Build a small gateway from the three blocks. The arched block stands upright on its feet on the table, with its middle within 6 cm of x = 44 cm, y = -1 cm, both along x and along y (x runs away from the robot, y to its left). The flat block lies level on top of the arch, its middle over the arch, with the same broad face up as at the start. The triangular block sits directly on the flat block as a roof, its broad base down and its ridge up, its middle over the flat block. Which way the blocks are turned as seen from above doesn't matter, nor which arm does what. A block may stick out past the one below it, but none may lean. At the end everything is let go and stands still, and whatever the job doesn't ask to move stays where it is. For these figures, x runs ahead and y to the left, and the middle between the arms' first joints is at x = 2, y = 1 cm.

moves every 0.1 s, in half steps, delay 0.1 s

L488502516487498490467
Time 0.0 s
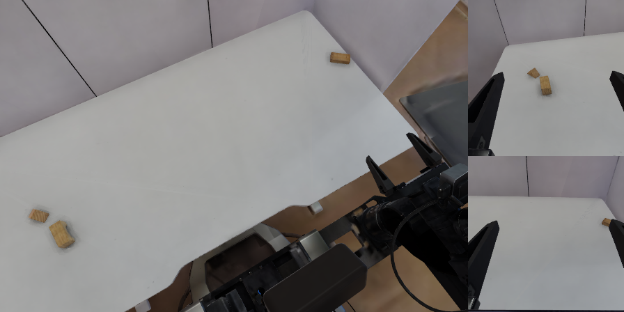C567 R573629310452496588588497548098 L428630229451501587586511549097

L475504534474496480467
L465510547467494473480
L462510552465494472500
L457514556467494473500
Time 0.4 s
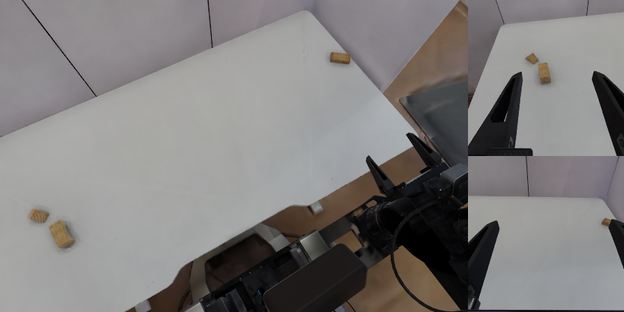C567 R573629310452496588588497548098 L424632235450521584587509549065

L455516560469492474500
L468514539479494481500
L475516543482500483500
L464520546481494482500
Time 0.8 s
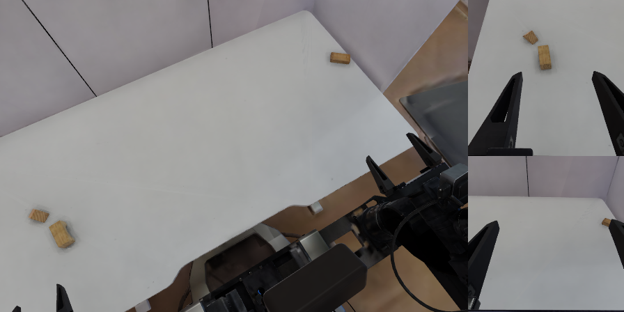C567 R573629310452496588588497548098 L417635245452544576586506551065

L464524549480494483500
L465532547481496484500
L464536549481496482500
L462542549479494481500
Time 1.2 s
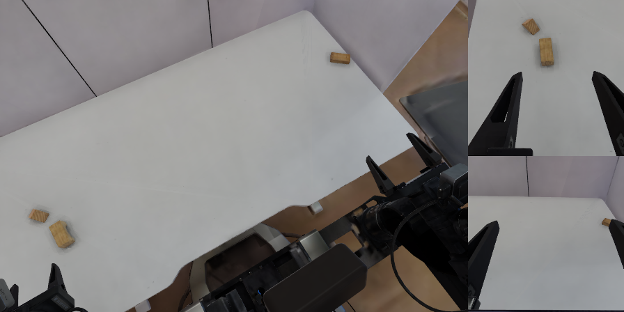C567 R573629310452496588588497548098 L410640253455558568585505553065

L463548548481494482500
L463554543481494484500
L465556540481494484500
L467558536483494485500
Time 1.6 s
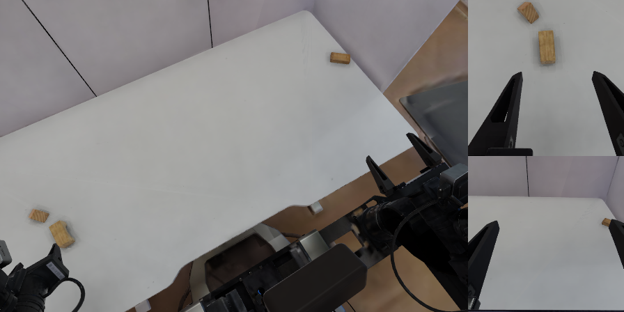C567 R573629310452496588588497548098 L404649262460572557584503555065

L466560533483494485500
L471558529485494486500
L479538520492496490500
L486534512493496491500
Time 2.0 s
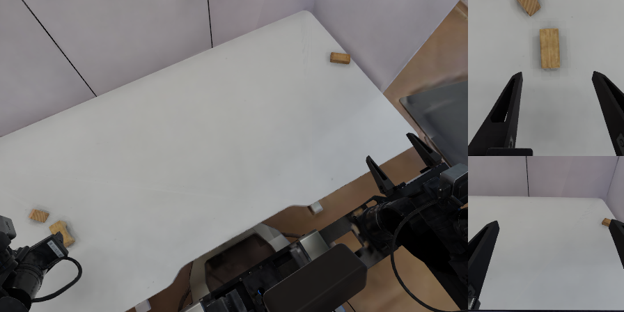C567 R573629310452496588588497548098 L398660268465581548582502557065

L487530511495496492500
L488532509494496494500
L490526508496496495500
L490518508498498496500
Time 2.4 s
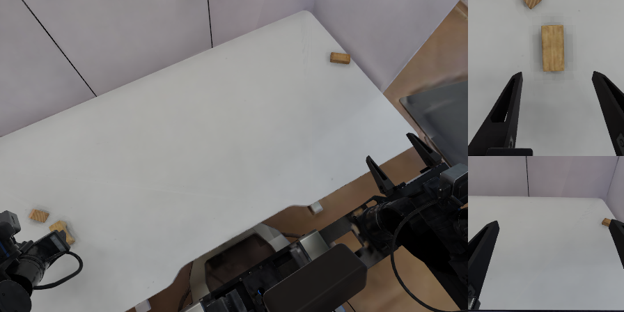C567 R573629310452496588588497548098 L396667270468585543582502558065

L490514508498498496500
L491514507
L494514506499498497500
L494514506498498496500
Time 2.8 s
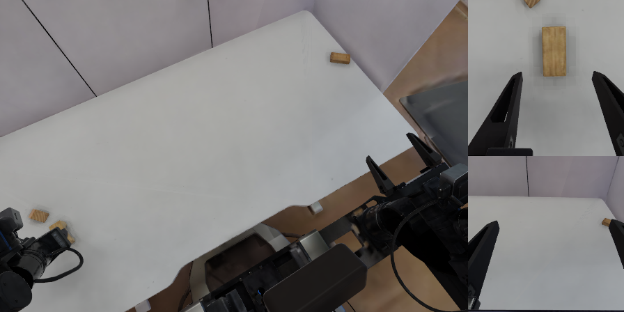C567 R573629310452496588588497548098 L395670271469586541581502558065

L494512506
L495506504
hold
L496498502
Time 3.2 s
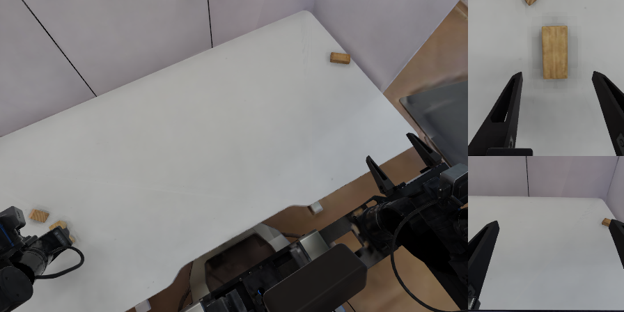C567 R573629310452496588588497548098 L395672271470587539581502558065

L496498502
hold
hold
hold
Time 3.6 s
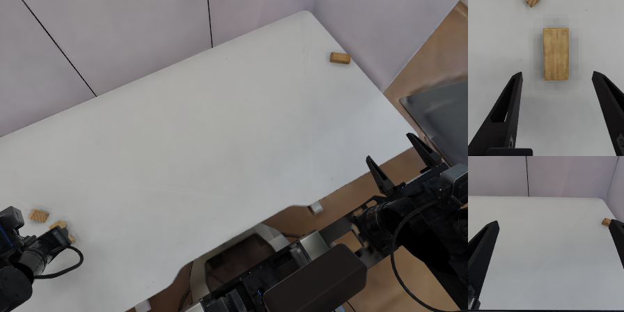C567 R573629310452496588588497548098 L394672271470587539581501559065

hold
L494520510
L489536519
L493536512498498496500
L496532507
L497526510
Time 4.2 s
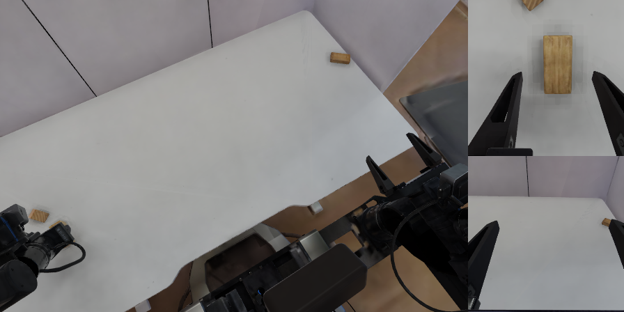C567 R573629310452496588588497548098 L392677274470587539580501560065

L498526508
L500524504
L500520504
L501518503
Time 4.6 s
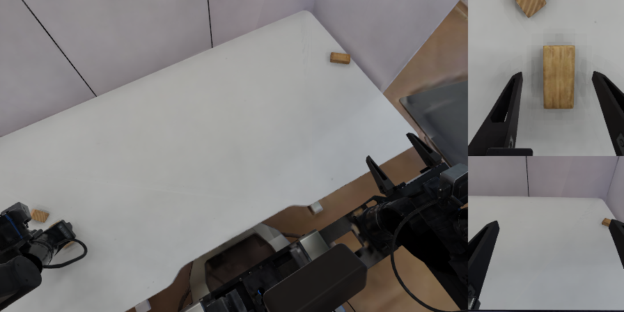C567 R573629310452496588588497548098 L391681276470587540580501560065

L500518500
L500518500
L502516501
L503510499500500500460
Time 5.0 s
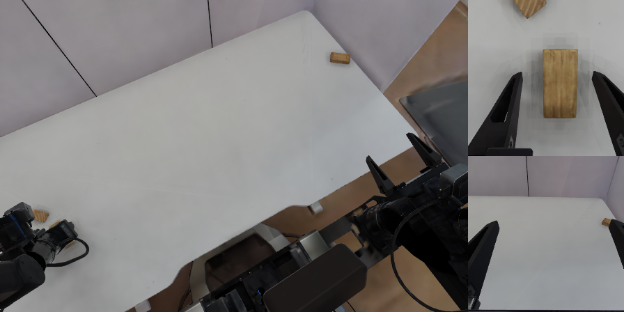C567 R573629310452496588588497548098 L391684277470587540580500560065

L503504499500500500460
L503502499500500500460
L503500499500500500470
L503500499498500499472
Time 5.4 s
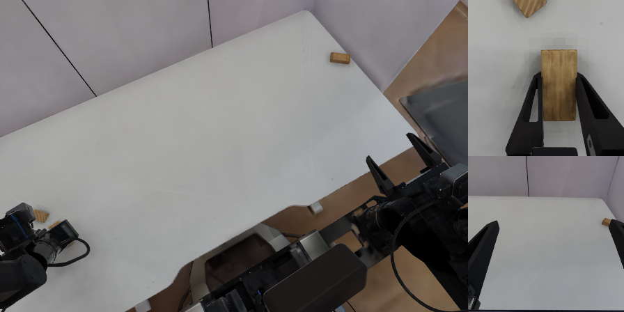C567 R573629310452496588588497548098 L391685277470586540580500560029

L504502498498502499472
L502502497498502499472
L501500498
hold
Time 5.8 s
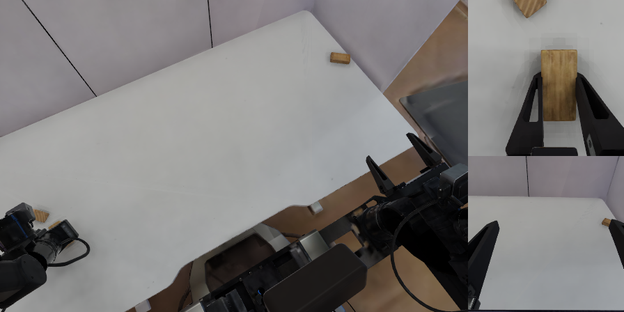C567 R573629310452496588588497548098 L391685277470587540580500560029

hold
hold
hold
L509480508
L518458513
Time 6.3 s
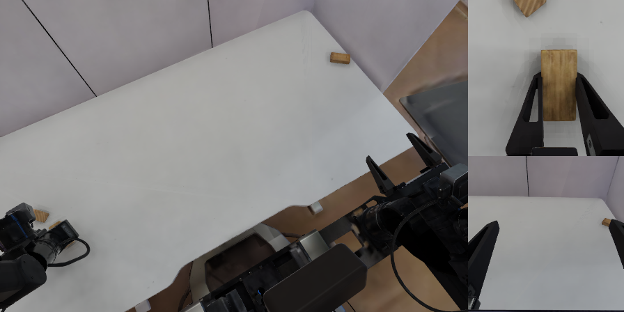C567 R573629310452496588588497548098 L391685276470587539580500560029

L532452528503506502490
L539454544506510506490
L553470548502514504490
L558478551502516501490
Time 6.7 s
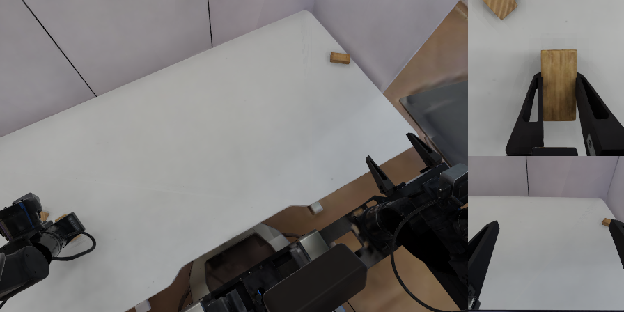C567 R573629310452496588588497548098 L398678281473588540583500556029

L557480552503516502490
L558484551503514502490
L560488552503514502490
L560492552502516501490
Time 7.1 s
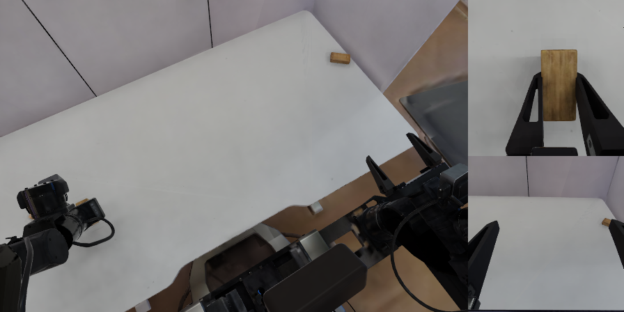C567 R573629310452496588588497548098 L410675290477587543588500547029

L559496549502516501490
L559498549502514501490
L561498550502514501490
L563498551502516501490
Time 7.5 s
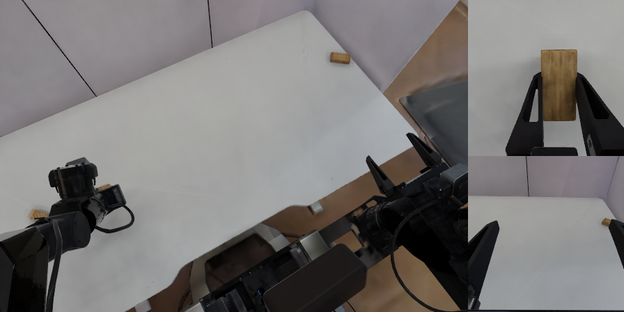C567 R573629310452496588588497548098 L422675299482587545593500537029

L561498550502516501490
L561498550502514501490
L561498550502514501490
L563498551502516501490
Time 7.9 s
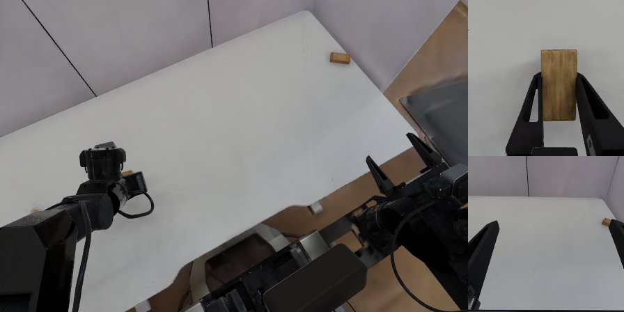C567 R573629310452496588588497548098 L434675308487587547596500527029

L561498550502514501490
L561498550502514501490
L563498551503514499490
L563498551503514499490
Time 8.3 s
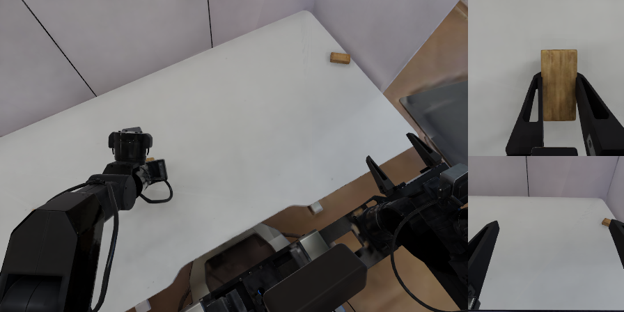C567 R573629310452496588588497548098 L446674316491587548599501516029

L563500551502516501490
L561502550502516501490
L557504545503514499490
L539502532503510499490
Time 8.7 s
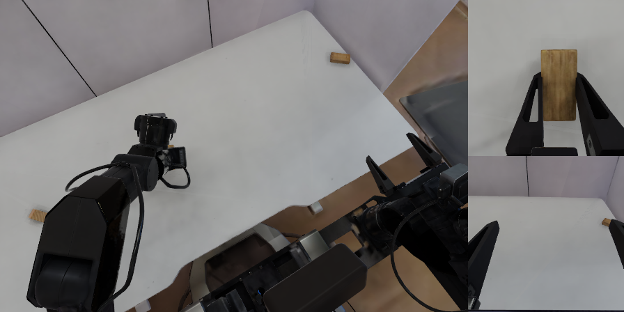C567 R573629310452496588588497548098 L457675325496587549600501507029

L533506527502506501490
L530508524502506501490
L530510524503506499490
L521508519
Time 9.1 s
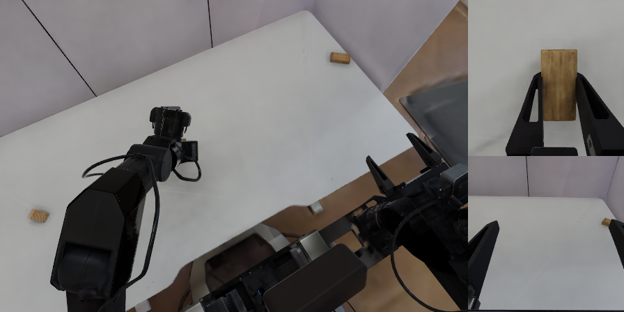C567 R573629310452496588588497548098 L463676330499587549600501502029

L519506516500502500490
L518504513500504500490
L515504514
L513504513
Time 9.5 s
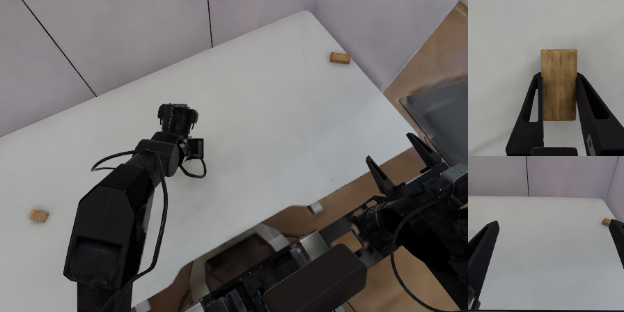C567 R573629310452496588588497548098 L466677332500587549600501499029

L513504513503502499490
L513502513
L508500510
L504500505
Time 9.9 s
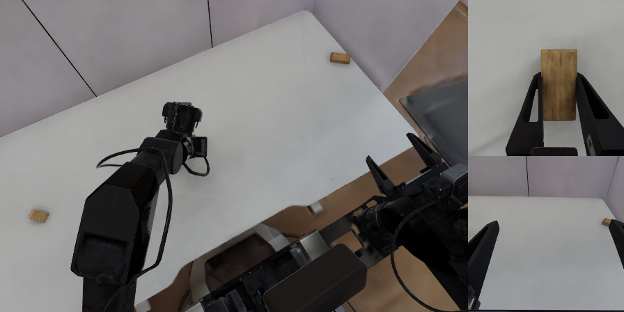C567 R573629310452496588588497548098 L468678334500587549600501498029

hold
hold
L502498504
L502498504
L502498504
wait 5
L501510503
L501518505
L501524505
